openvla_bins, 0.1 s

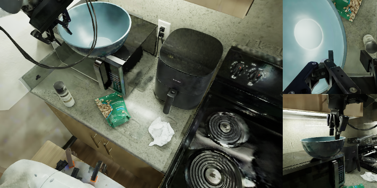R -278 -202 688, 17 35 92, -58 79 -19, 51. Camera 900, 0 -54 -84

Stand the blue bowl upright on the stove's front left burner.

129 130 133 128 128 128 151
